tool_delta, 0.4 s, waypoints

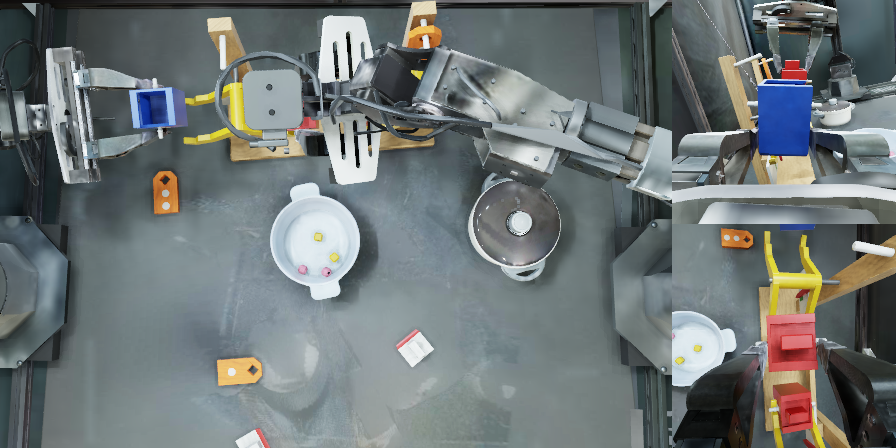R -45 631 195, -55 81 17, -7 -25 97, 40. L -214 680 211, 100 -3 7, 8 22 -97, 40. Camera 857, -1 99 12, 100 1 0

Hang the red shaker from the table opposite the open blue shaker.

R507512496499504499460 L500500500500500500460
